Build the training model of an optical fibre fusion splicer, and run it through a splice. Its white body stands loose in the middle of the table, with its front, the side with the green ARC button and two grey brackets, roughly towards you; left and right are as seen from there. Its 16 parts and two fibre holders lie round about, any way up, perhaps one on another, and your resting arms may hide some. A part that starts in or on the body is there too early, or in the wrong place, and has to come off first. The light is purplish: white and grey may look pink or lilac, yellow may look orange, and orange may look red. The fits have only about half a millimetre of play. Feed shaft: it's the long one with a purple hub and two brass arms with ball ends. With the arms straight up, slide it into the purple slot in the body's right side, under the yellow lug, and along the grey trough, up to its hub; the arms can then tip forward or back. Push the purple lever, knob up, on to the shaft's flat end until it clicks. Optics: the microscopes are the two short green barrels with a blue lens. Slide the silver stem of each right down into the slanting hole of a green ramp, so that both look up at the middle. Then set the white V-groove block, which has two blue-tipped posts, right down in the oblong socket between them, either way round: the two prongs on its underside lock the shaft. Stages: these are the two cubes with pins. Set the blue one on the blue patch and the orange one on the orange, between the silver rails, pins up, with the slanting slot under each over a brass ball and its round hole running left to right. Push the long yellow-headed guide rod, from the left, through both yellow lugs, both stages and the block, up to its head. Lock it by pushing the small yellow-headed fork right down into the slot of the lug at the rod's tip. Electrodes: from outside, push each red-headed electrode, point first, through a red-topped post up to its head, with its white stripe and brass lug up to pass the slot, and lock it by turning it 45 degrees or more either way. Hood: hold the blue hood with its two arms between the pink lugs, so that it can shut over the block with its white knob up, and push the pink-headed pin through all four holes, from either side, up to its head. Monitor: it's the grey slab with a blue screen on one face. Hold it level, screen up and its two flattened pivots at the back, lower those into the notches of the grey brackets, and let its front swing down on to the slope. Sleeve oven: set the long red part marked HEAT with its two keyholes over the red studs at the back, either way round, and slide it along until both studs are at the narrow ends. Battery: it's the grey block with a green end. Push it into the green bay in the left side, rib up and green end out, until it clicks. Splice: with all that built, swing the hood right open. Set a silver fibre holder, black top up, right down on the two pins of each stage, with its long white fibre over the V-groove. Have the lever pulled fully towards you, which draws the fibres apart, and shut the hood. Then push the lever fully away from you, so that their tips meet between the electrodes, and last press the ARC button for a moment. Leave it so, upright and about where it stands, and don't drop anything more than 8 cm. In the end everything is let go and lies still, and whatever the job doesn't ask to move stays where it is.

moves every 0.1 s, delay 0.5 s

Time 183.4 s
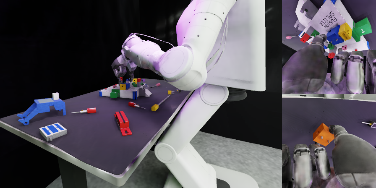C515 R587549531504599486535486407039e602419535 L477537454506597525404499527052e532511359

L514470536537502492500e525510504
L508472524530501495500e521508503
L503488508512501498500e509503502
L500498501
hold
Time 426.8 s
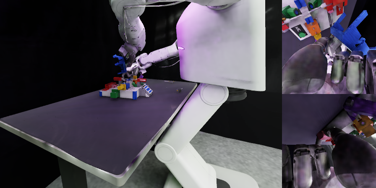C515 R474549518483586453594500466015e579483520 L479517489465586537476453585017e491457372

L497491484511481465490e516531474
L492492479510482468490e517526473
L490494478509483471490e517522475
L491497479507486476490e515516479
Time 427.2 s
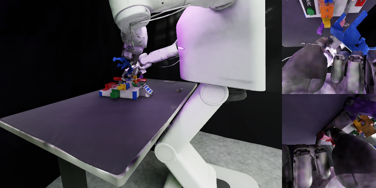C515 R474549518483586453594500466015e579483520 L486514489495587550438458567017e494468365

L492498483504489483490e512511484
L495499490502494491490e507506491
L498500496501498497490e503502496
hold
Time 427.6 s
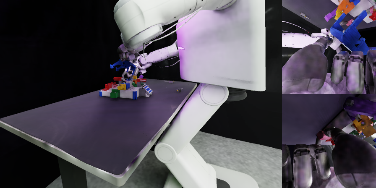C515 R474549518483586453594500466015e580483520 L484510481520574565409488541017e500479355

hold
hold
hold
L503505498503499496490e504503496
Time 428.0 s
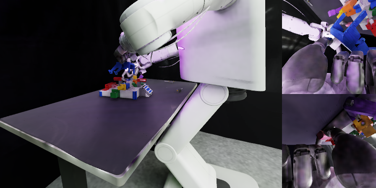C515 R474549518483586452594500466015e580483520 L482509476524567570405502531017e504483350

L508518493510496489490e511509488
L509528487513493485490e517512482
L506525486510493488490e515509485
L502511493504497495490e507504493
L501503498
hold
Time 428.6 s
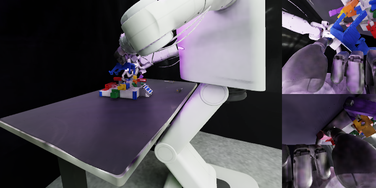C515 R474549518483586452594500466015e580483520 L483512475527560576404507528017e506485348

hold
hold
L500501500
L500503500
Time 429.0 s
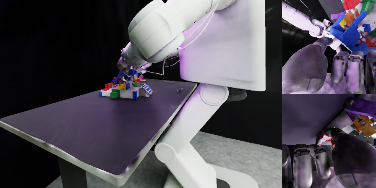C515 R474549518483586452594500466015e580483520 L485518472528550582404515524017e510488344

L500504500500499501490
L500504500
L500504500499499501490
L500504500
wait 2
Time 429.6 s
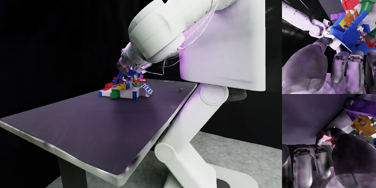C515 R474549518483586452594500466015e580483520 L485519472527550582404514523017e510488344

hold
hold
L500500501
L500501501
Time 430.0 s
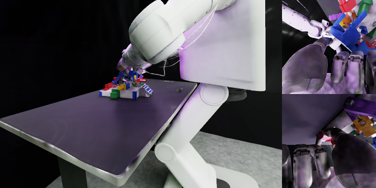C515 R474549518483586452594500466015e580483520 L485520472526551582404514523017e510488344

L500503500
L500503500
L500504500
L500503501
L501501501
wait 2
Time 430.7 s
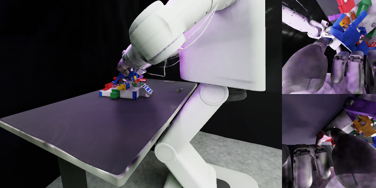C515 R474549518483586452594500466015e580483520 L485521472526551582404514522017e511488345

hold
L500501500
L500503500
L500504500
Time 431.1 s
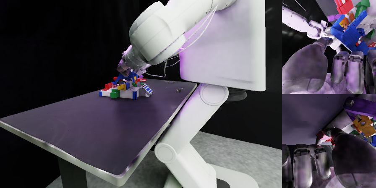C515 R474549518483586452594500466015e580483520 L485522472526551582403514522017e511489345

L500502500
L500502500
L500504500500499500490
L500504500
L500503500
L500503500
L500503500
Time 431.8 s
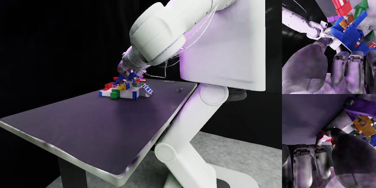C515 R474549518483586452594500466015e580483520 L485523472526551582404514522017e511489345

L499503500
L499502500
hold
hold
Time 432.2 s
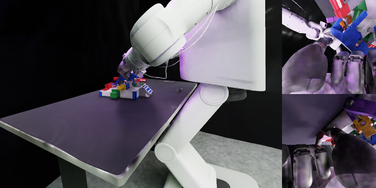C515 R474549518483586452594500466015e580483520 L485525472526551582403514522017e511490345

hold
hold
hold
L500500499501500500490
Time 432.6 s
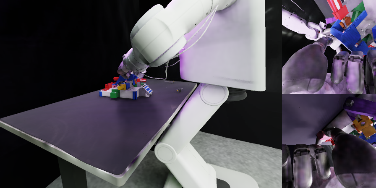C515 R474549518483586452594500466015e579483520 L485526472526551582403514522017e511490345

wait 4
R499500499
R499500497
R499500497
hold
R499500498
R499500497
R499500496
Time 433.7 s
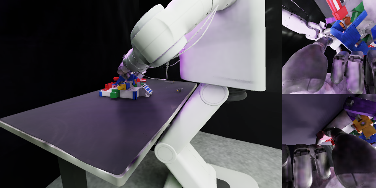C515 R474549517483586452594500467015e579483520 L485526472526551582403514522017e511490345

R499501498
R499501498
R499500497
R499500497
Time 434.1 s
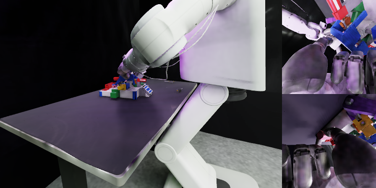C515 R473549516483586453594500467015e579483520 L485526472526551582403513522017e511490345

hold
hold
hold
hold
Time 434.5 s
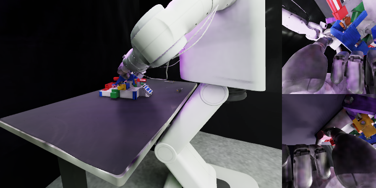C515 R473549515483586452594500467015e579483520 L485526472526551582403514522017e511490345

R499500497
R499500495
R500500497
R499500497
R499500496
R499500496
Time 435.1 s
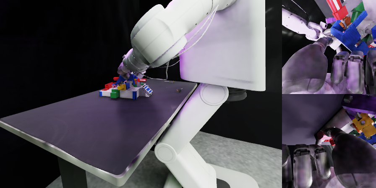C515 R473549514483586453594500466015e579483520 L485526472526551582403514522017e511490345

R499500497
R499500497
R499500497
R499500497
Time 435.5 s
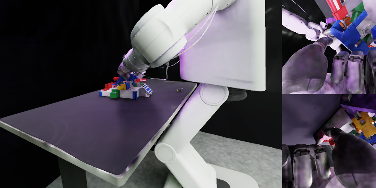C515 R472549513483586453594500466015e579483519 L485526472526551582403514522017e511490345

R499500497
R499500497
R499500496
R499500496
